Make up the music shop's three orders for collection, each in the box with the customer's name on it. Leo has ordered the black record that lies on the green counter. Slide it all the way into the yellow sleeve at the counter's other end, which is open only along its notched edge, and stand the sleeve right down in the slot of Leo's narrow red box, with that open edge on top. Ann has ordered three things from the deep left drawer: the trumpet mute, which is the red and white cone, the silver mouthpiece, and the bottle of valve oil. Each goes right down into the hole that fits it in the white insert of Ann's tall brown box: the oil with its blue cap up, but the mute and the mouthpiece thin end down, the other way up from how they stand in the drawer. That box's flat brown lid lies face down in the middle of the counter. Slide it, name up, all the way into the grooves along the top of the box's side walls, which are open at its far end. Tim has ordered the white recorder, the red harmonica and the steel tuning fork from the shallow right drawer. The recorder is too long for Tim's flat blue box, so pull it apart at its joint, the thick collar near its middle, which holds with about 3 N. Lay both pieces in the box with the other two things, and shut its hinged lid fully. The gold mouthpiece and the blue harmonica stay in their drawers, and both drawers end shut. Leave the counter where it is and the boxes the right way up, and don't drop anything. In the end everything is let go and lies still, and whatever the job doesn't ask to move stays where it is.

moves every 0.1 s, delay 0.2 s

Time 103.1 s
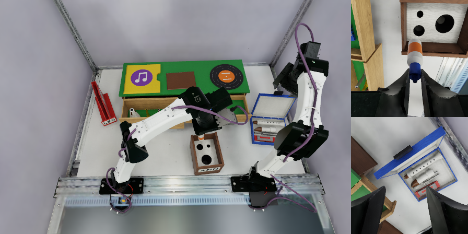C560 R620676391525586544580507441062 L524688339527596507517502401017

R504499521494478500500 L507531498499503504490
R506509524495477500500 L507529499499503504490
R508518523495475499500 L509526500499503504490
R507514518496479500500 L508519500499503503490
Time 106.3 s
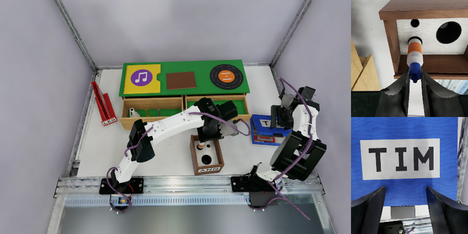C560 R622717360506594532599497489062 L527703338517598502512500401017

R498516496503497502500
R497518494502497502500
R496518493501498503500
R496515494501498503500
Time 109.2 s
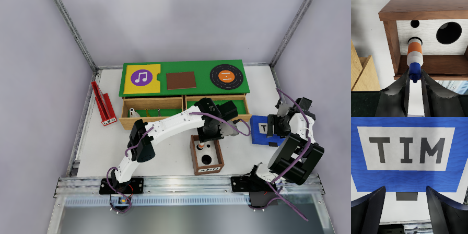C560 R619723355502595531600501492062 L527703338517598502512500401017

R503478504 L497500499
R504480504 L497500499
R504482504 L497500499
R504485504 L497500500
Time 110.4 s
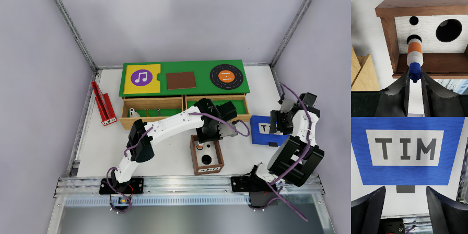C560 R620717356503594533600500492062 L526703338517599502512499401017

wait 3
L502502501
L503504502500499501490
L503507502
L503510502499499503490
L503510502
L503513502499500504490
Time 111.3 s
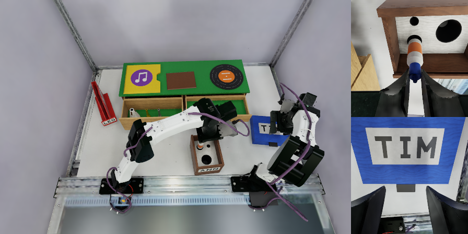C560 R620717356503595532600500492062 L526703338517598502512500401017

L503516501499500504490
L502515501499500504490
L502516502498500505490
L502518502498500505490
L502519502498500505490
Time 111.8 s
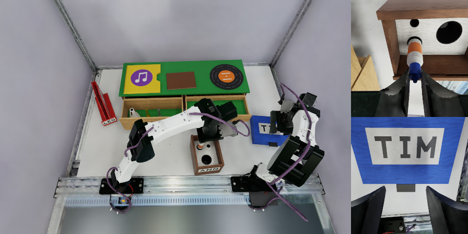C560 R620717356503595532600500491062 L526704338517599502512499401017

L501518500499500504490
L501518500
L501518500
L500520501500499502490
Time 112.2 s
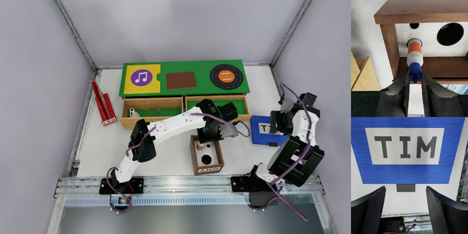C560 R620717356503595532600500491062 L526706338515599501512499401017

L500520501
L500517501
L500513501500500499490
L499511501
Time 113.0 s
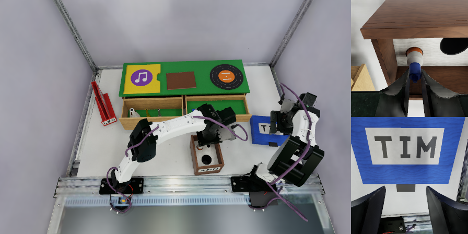C560 R620717356503595532600500491062 L526714338514599501512499401017

L499507500501500498490
L499508500
L499507500
L499504500
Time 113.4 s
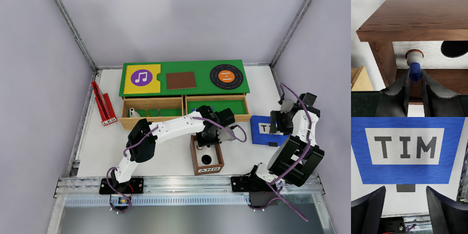C560 R620717356503595532600500491062 L526716338515599501512499401017

L499504500
L499504500
L499504500
L499503500
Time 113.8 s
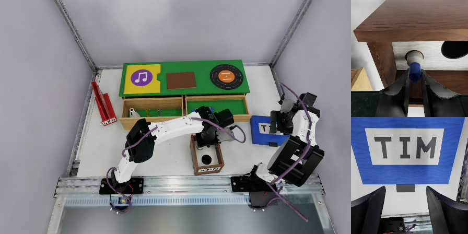C560 R620717356503595532600500491062 L526716338516599502512500401017

L499504500
L499503500
L500503500
L500503500
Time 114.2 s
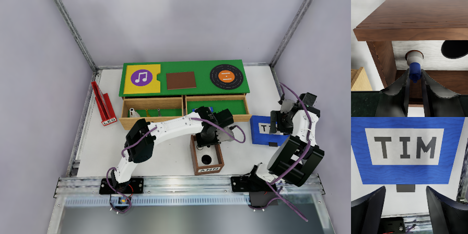C560 R620717356503595532600500491062 L526716338517599502512500401017

L500503500
L500503500
L500503500
L500503500
L500503500
L500503500
L500503500
L500503500
L500503500
L500503500
L500503500
L500503500
L500500500
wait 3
R497500500500502502500 L500500500500500500514
R495500500500504503500 L500500500500500500513
R484491499506505502460 L494500498499500503512
R473481499512505500460 L487498495498500505500
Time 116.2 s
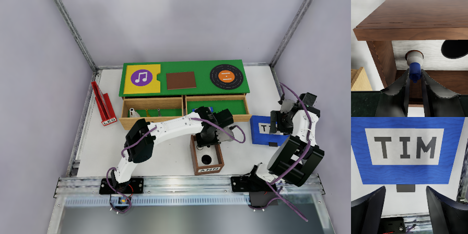C560 R620717356503595532600500490062 L526717338517599502512500401028

R466475498515504498460 L482494493498500506500
R458474501518503497483 L484479494498498505500
R455479506518503497488 L486465495499496504500
R458488506515504498500 L490455497499495502500
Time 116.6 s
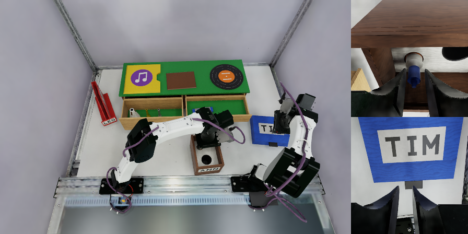C560 R613709356507589546599499486010 L524718337513599500512499401029

R460490509515505498500 L494449502501491499500
R464490513517506497500 L492450504502487499500
R465490515518506497500 L490455505501485499500
R465490517519505498500 L485459509502482499500
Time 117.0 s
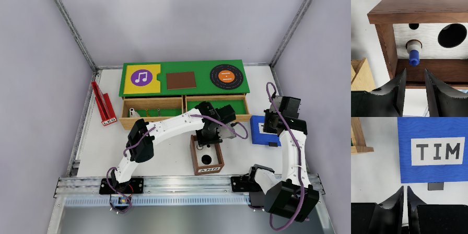C560 R598704358507580559599500489006 L526706338516599502516499401029

R466489518519506499500 L481463511502481498500
R465489520520505499500 L478464513503480498500
R477492517516506499500 L481469510503484498500
R477494515515504500500 L481466511504485496500
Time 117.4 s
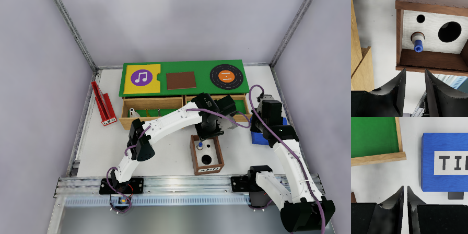C560 R584701362505570572600501492006 L524698341517598504529499404029

R474495514515503501500 L478466513505484495500
R464497514516499501500 L475462516505482494500
R467498512514498501500 L476461515506484493500
R470503513512499500500 L473461515506484494500
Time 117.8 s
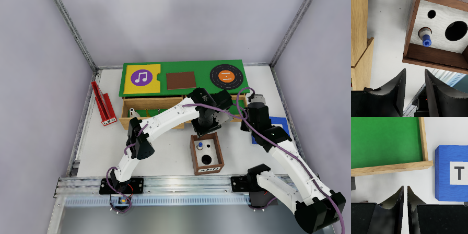C560 R573700365502561579600502496006 L521696345518598507541499409029

R471508515510498499500 L472463515506484494500
R464514515509495499500 L469466517505482495500
R470512513508496499500 L471470514505484495500
R480507523508498500500 L465474518504481497500
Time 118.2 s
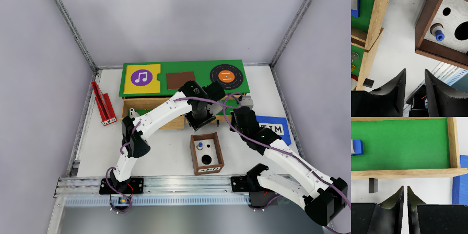C560 R563703367496555583600502504006 L516691350519598511552499415029

R488501534508500501500 L460478520503479499500
R493498533507501501500 L463482518503481500500
R496497536506500500500 L462488522502479500500
R496490540506499501500 L463491524502477500500
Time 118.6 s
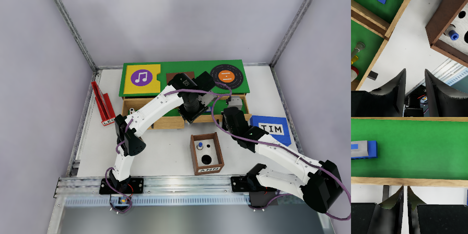C560 R557708373496555584600500505006 L509688357519597515566499425029

R496485536507499501500 L469489519503481499500
R495482540507499501500 L469490521504479498500
R495482540507498501500 L467494524505478498500
R495482537507498501500 L471493521506480498500
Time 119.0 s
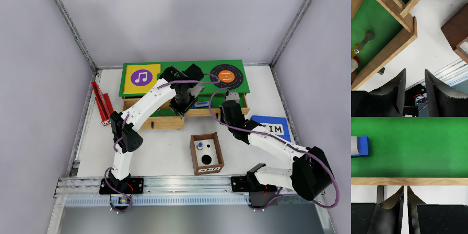C560 R558711381498556583600499504006 L500690365514598516578499438029

R496483541507499502500 L470494524507479497500
R497483541507499501500 L469495526508477496500
R497484538507499501500 L473494522508480496500
R497484535507499501500 L472495522508479497500
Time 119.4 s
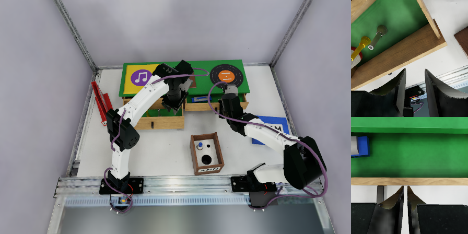C560 R558711391498556583600499503006 L492694371510598517588499452029

R498484529507499500500 L474496521508480497500
R498484527506499500500 L473497518507481498500
R498484523506499500500 L481493512507486498500
R498484519506499500500 L482491511507488498500
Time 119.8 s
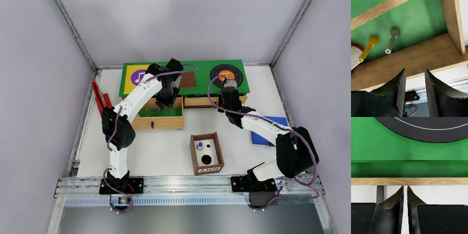C560 R557711398498556583600499503006 L485699377507598519595499468029

R498484517507499500500 L485490508507489498500
R498485516507500500500 L484491507506489499500
R498484516507500500500 L486490505506490499500
R498484516506500500500 L486489506506491499500
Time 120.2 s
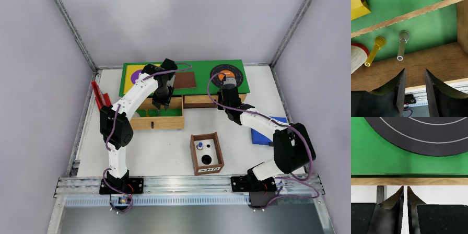C560 R557711401498556583600499503006 L481702380506598520597499476029

R499484515506500500500 L486489505506491500500
R499484515506500500500 L487489504506492500500
R499484514506500500500 L487489504506492500500
R499484513506499500500 L488489503506492500500
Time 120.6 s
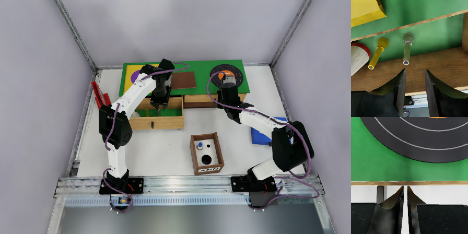C560 R557711402498556583600499503006 L479704382505598520598499482029

R499484513506499500500 L489487502506493500500
R499484511506499500500 L491485501506495500500
R499484511507500500500 L493483500506496500500
R499484511507500500500 L493483500506496500500
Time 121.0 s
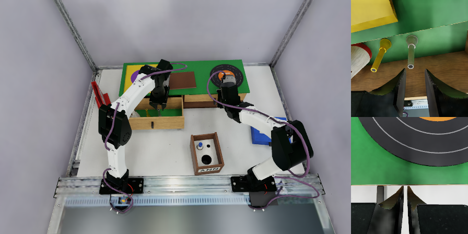C560 R557711403498556583600499503006 L478705382504598520599499485029

R499484511507500500500 L493483500506496500500
R499485510506500501500 L493483500506496500500
R499486509506500501500 L494484500506496499500
R499490507504500501500 L495488500504497500500
R499490506504501501500 L497496500
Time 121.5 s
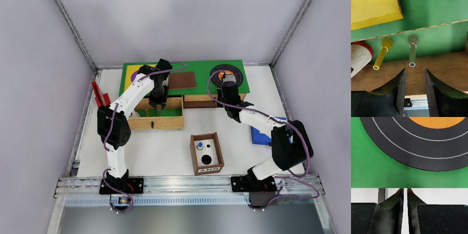C560 R557710404498555584600499503006 L477702382504597524599500487029

R499490506504501501500 L499503501
R500490506504501501500 L501505500
R499490506504501501500 L501505500
R499490506504501501500 L501505500
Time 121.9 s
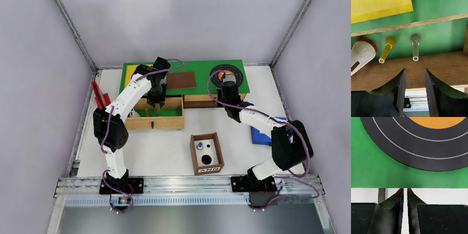C560 R557710404498555584600499504006 L476700382503596527599500489029

R499490506504501501500 L501505500
R500490506504501501500 L501505500
R499490506504501501500 L501504500
R499490506504501501500 L501503500
R499490506504501501500
R500490506504501501500
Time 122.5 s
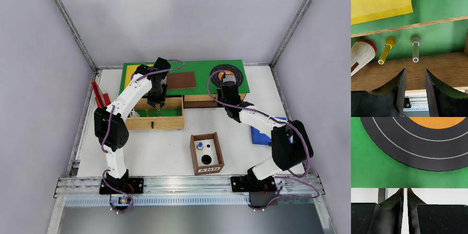C560 R557710404498555584600499504006 L476701383502597526599500489029

R500490506504501501500
R499490506504501501500
R499490506504501501500
R499490506504501501500
R500490506504501501500
R500490506504501501500
R499482495504501501500 L500503500
R499475485504501501500 L500507500
R500471478504501501500 L501511500
R501471473 L501513500
R500488474 L501517500
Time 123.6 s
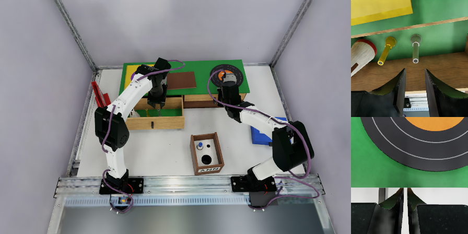C560 R558704404498550586600500503006 L476702382502597525599501489029

R500505479495500498500 L501517501
R501517482492500498500 L501517502
R500519483492500498500 L502510502503500498500
R500518484492500498500 L502507503503500498500
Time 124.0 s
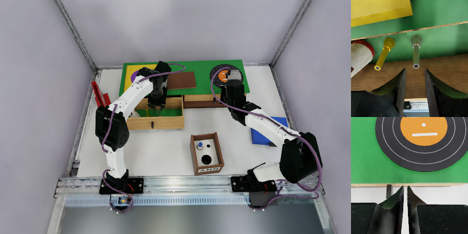C560 R558696401497545589600501503006 L475707382501597523599502489029

R500518484492500498500 L502507503503500498500
R500516485493500498500 L502507502503500498500
R500513488495500499500 L501509501503501498500
R501510491496500499500 L501508501503500498500
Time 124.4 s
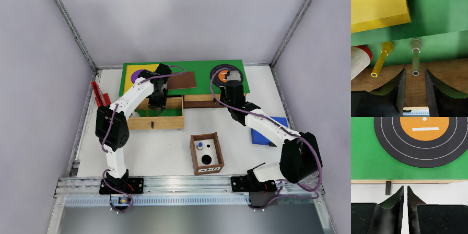C560 R557698399497549587600500503006 L476710382501597524599501489029

R502506495 L501504502503500498500
R501502499 L501499502503500498500
L501497502503500498500
L501497501503500498500
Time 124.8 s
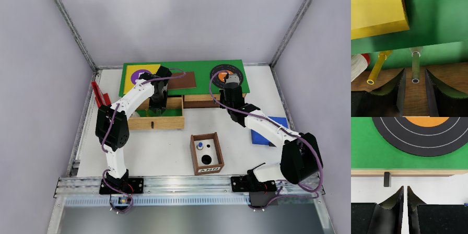C560 R558701397498552585600499503006 L476713382501597524599501489029

L501498501503500498500
L500498501502500498500
R500498501 L500497500
L500495500
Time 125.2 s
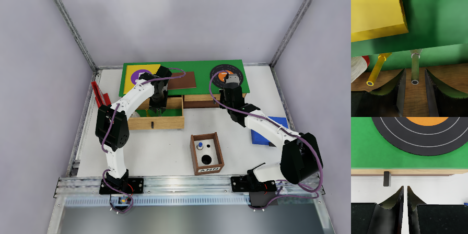C560 R558701397498552585600499503006 L476713382502597524599501489029

L500496500
L500498500
hold
L500502499
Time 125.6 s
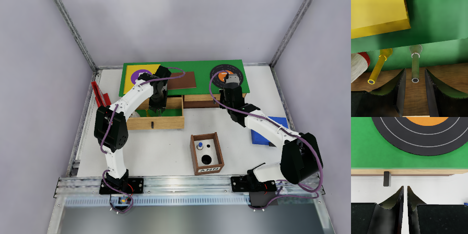C560 R558701397498552585600499503006 L476712383503596527599500489029

L500502499
L500502499
L500502499
L500502499
L500502499
L500502499
L500502499
L500502499
L500502499
L500502499
L500502499
hold
L500502499
R492500495496497507500 L500502499500501501472
R484500489492493513500 L500502500500501501472
R477496483489489520540 L495503493497501502481
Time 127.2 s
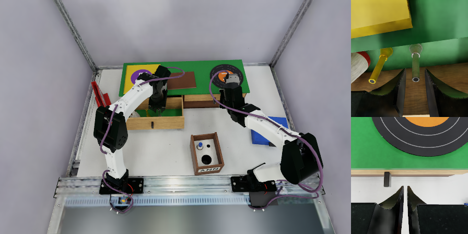C560 R557701397498552585600499503006 L476712383503596526599500489020

R474492480487488524540 L491503486494500504491
R474486481486488526530 L490489483492500505491
R473482483487488526500 L490474480491501505491
R477485486489489521500 L489471481491501505491
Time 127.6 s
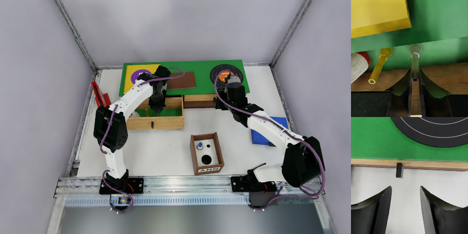C560 R552700392480557580598518511045 L476712382503597526599500489010

R479487485490490519500 L497459493497500502491
R481488486490491518500 L502455500501500499491
R481484486490491518500 L505450504502500498491
R484483490493493515500 L504460502
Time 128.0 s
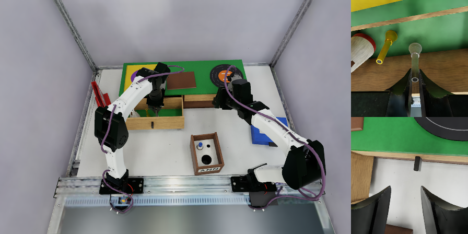C560 R547698389464559572592535517045 L474703379500598520599502488010

R484482490493492516500 L507462502503500494491
R483482488492491517500 L511463501505500490491
R483481488491491519500 L515459504507500487491
R480477486490490522500 L518462503507500480491
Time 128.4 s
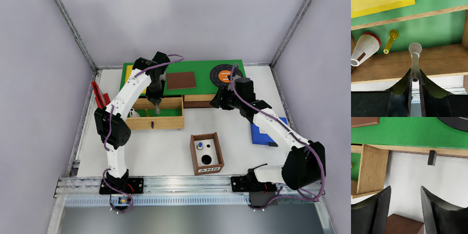C560 R544696387453558566586548519045 L475692381504597523599499488010

R477475484489488525500 L518469499505499475491
R475473482488487527500 L518477493502499471491
R474471482487486529500 L517476492502498468491
R473469483487485530500 L520472493504498466491
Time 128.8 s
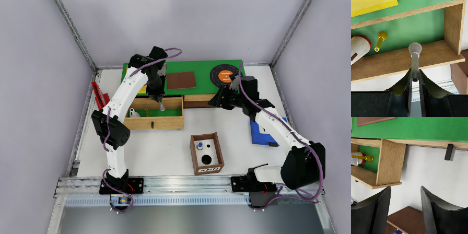C560 R539692383438553557573565520045 L480687381519595524598483487010

R474468484488485530500 L524471495505498465491
R474469485488485530500 L526473496505498465491
R475471485488484530500 L526473497504498465491
R476473484488484530500 L526471498504498465491
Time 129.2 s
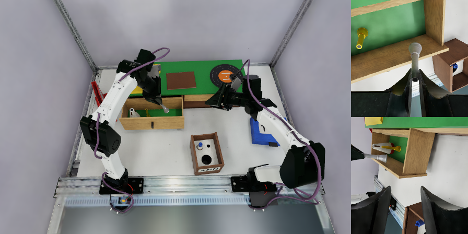C560 R533685379420540545553583519045 L482685377542587524591458491010

R478477483487484530500 L525469499505498464491
R480482481486484528500 L525467498505499464491
R480483480486483527500 L524466498506499463491
R480491479485483525500 L523463498506499463491
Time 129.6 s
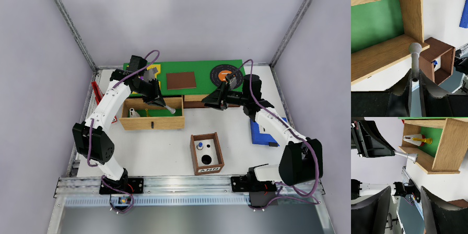C560 R526678375408521533527595514045 L486684374563574525577436496010

R480497478484484522500 L522462498506499463491
R484499481488486515500 L521459498507500463491
R490495486493490510500 L520457498508500463491
R495492492497493505500 L517468492505501468491
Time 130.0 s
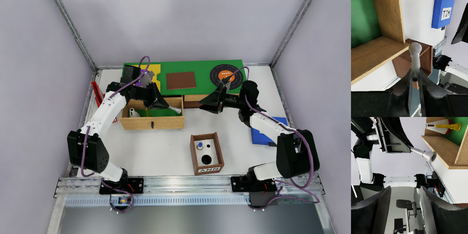C560 R521678370402505521505600501045 L491682372580554528556417500010

R497497494498495503500 L513477488503502473491
R497503495496496501500 L509481488502502480491
R497505495496496500500 L509471493505502479491
R497507496496497499500 L509462498508501477491
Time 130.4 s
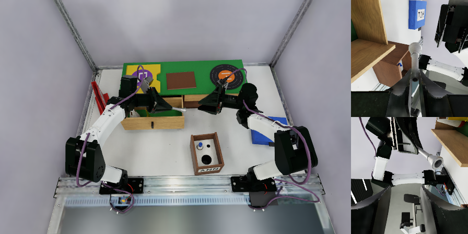C560 R521674369402499518500600503045 L494683369589536529537407504010

R497507497497497499500 L510457499511501476491
R499506499497499499500 L509462496509501478491
R500505500 L508467494508502481491
R500503500 L507472492506502483491
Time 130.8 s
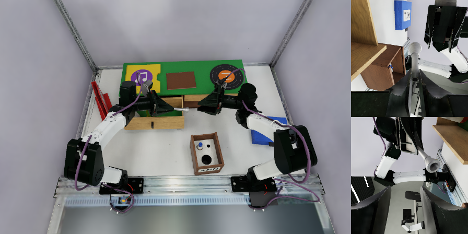C560 R520676368401500515500600501045 L496680369593521531521402504010

L507475491506503484491
L507478490505503485491
L507480490505503486491
L506482492505503489491
